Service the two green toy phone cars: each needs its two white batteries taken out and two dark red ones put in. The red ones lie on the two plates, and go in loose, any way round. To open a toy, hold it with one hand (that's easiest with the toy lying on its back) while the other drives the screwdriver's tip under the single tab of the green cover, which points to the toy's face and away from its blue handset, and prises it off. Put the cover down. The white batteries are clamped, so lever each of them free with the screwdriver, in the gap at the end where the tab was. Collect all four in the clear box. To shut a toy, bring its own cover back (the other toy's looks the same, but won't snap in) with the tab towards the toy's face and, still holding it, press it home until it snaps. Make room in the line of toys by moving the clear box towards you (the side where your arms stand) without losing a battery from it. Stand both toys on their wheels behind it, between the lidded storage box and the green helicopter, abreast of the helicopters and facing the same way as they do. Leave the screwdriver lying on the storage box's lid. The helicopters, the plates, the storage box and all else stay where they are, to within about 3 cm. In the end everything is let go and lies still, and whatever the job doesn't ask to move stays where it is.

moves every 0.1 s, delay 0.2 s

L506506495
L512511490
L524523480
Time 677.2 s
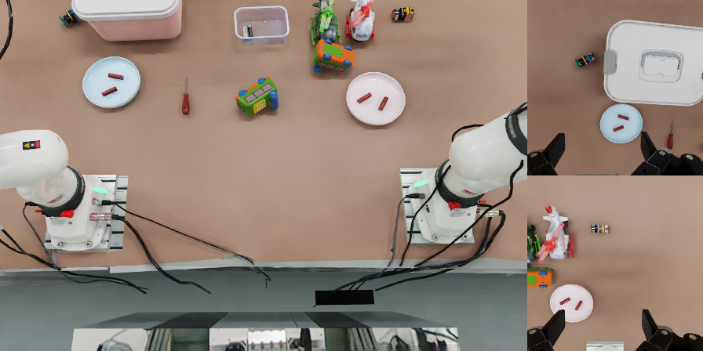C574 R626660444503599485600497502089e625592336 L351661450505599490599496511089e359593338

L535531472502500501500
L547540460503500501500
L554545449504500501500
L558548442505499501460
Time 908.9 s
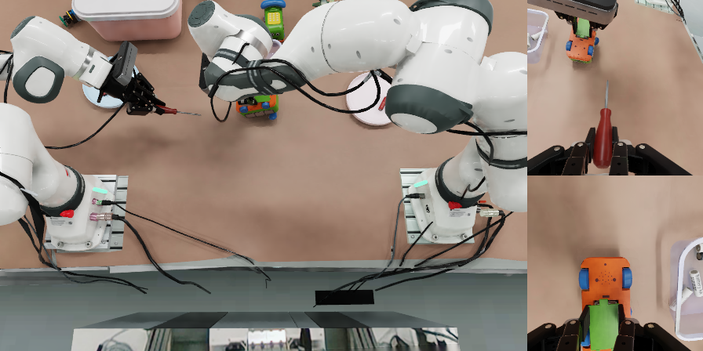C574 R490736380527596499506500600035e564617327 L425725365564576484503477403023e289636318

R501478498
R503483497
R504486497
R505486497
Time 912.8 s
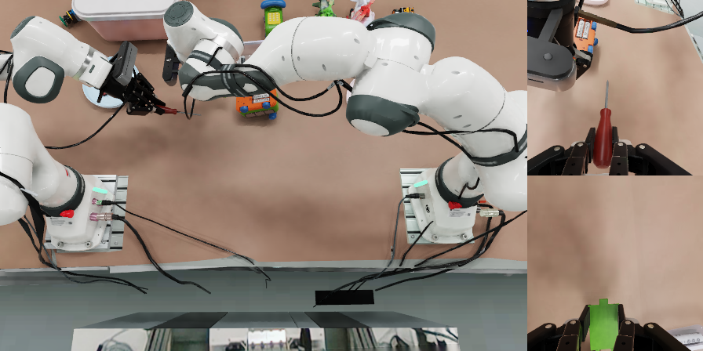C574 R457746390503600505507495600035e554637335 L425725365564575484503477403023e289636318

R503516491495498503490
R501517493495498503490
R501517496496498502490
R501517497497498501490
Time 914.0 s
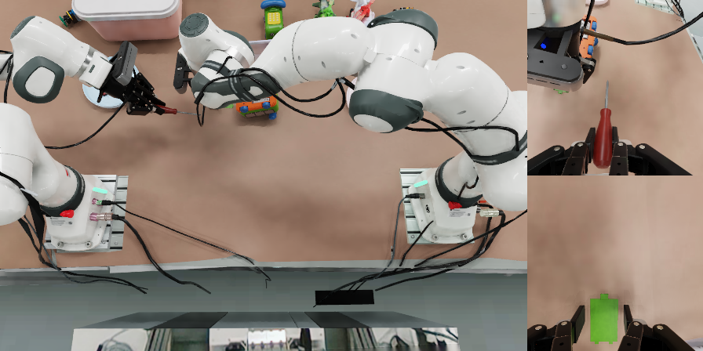C574 R460754388501600502507497600049e555636336 L425725365564576484503477403023e289636318

R495502500
R495500500
R495499500
R497499500
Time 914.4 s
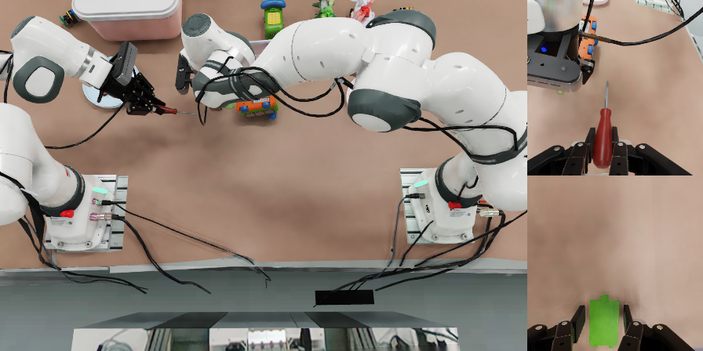C574 R460756388500600500506500600049e554637337 L425725365564576484503477403023e289636318

hold
R501491500
R502481499
R508466498497500502540
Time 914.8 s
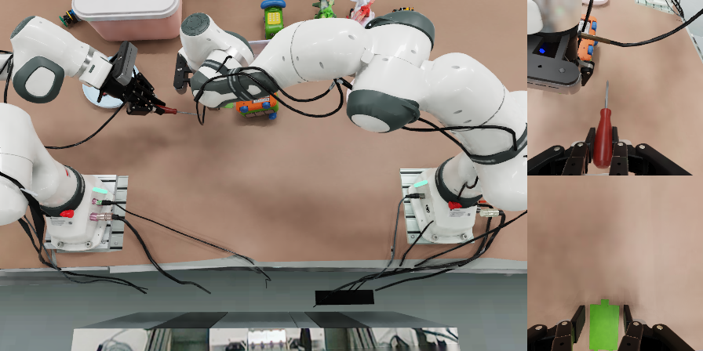C574 R459756388499600500506500600049e554638337 L425725365564576484503477403023e289636318

R516453496494500505540
R532444493490499511539
R548440488487498515526
R565443484487497521513
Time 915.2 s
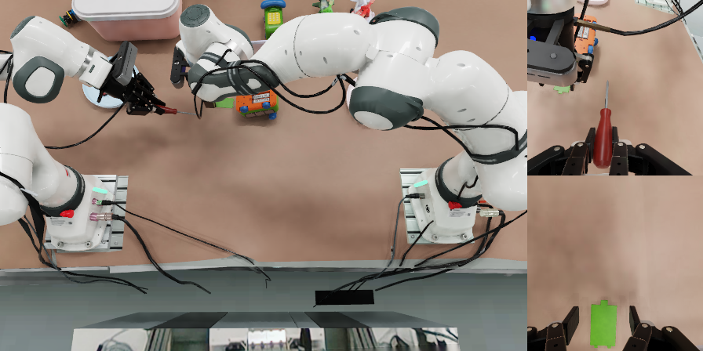C574 R457749389495600498505502600069e557634338 L425725365564576484503477403023e289636318

R577447479489496525500
R585459474495497527500
R590469471499498527500
R587483471504500524500
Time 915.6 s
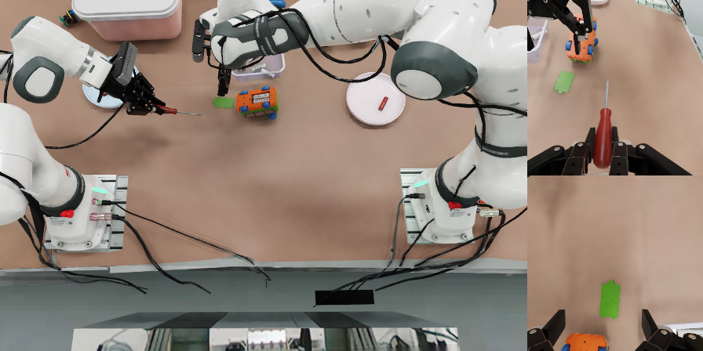C574 R467734390471594484500517599088e572616341 L425725365564576484503477403023e289636318

R583492472507501521500
R575500476510503517500
R567505479511503515500
R558509483511504513500
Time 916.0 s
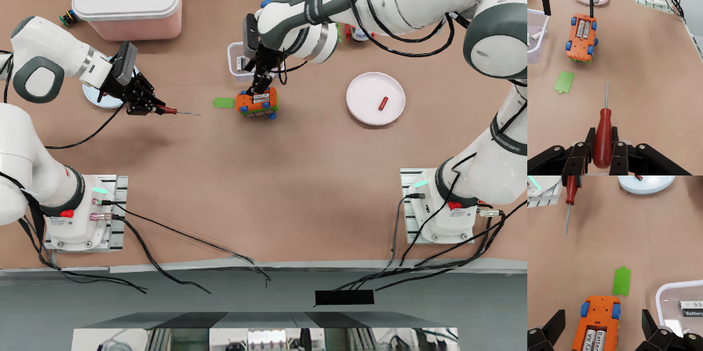C574 R486728386443581484495515599088e590601339 L425725365564575484503477403023e289636318

R551512485511505511500
R541510488509505508500
R532508488507504505500
R522501489504502503500
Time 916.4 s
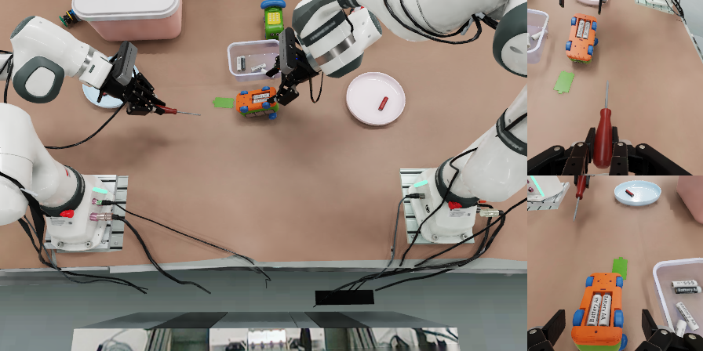C574 R499732383430571497499504600088e596597336 L425725365564575484503477403023e289636318

R516496490
R513494491
R512493491
R513493491
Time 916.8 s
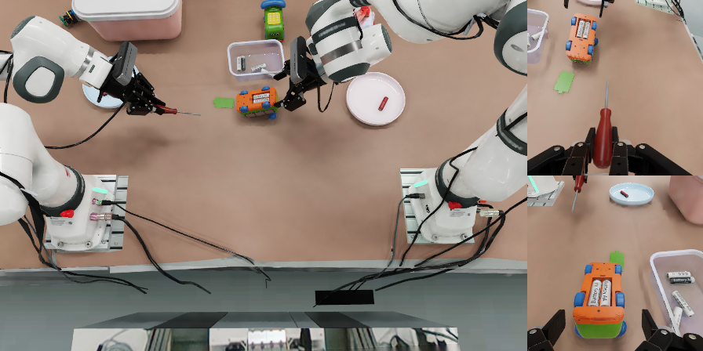C574 R503735383427569502502499600088e597597336 L425725365564575484503477403023e289636318

R512494492
R510495494
R506497497
R502500500
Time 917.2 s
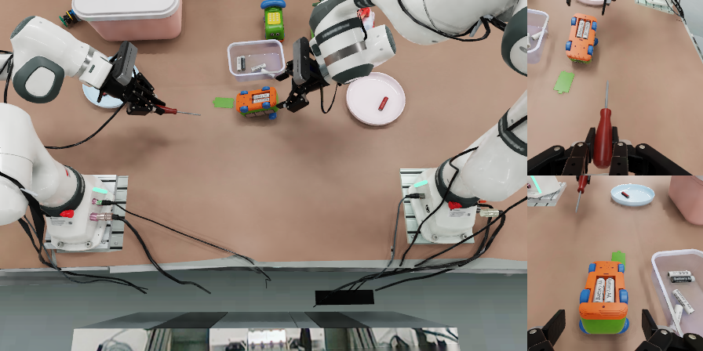C574 R505733381427569502502499600088e599596335 L425725365564575484503477403023e289636318

R500502502
R498503502
R498504502
R498504502
